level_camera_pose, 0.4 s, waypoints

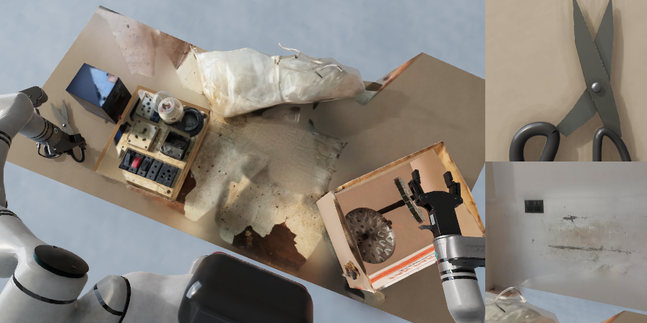R 409 729 169, 5 26 96, 100 1 -5, 64. L -483 950 309, -3 100 7, 92 0 38, 37. Camera 973, 0 96 27, 100 0 0
R602682292505526596600501495064 L379738327497600507592500538037

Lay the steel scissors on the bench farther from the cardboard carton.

L379738328497600508592500538000
